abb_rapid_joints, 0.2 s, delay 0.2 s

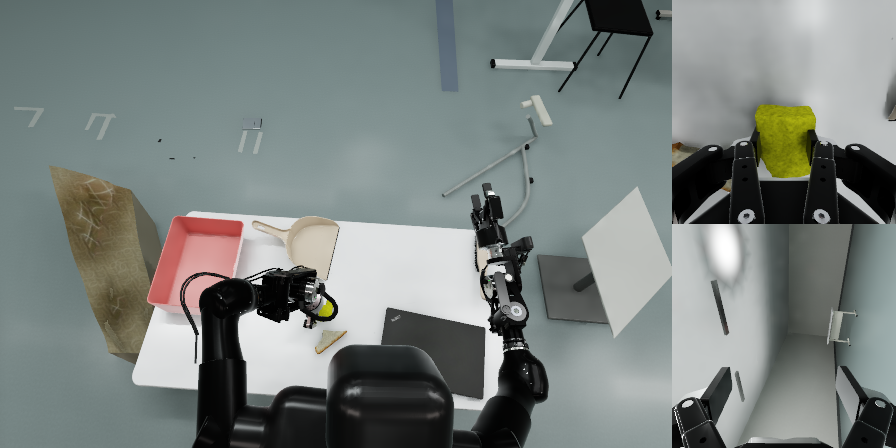R joints 43 -24 65 53 -43 7 15, 641 -315 357, 95 19 23, 24 2 -97, 87. L joints -87 13 29 -73 -59 26 28, 371 109 26, 8 -14 -99, 99 -14 10, 41. Camera -16 47 1278, 49 2 -87, 7 -100 2
T_ROB_R: MoveAbsJ [43.2,-23.6,65.4,53.5,-43.4,6.8,15.4], vmax, fine, tool0;
T_ROB_R: g_MoveTo 87.4;
T_ROB_L: MoveAbsJ [-87.5,12.6,29.4,-73.2,-58.5,26.3,28.5], vmax, fine, tool0;
T_ROB_L: g_MoveTo 41.1;

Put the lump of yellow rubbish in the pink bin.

T_ROB_L: MoveAbsJ [-95.3,16.7,31.9,-78.4,-62.0,25.5,30.7], vmax, fine, tool0;
T_ROB_L: g_MoveTo 0.0;
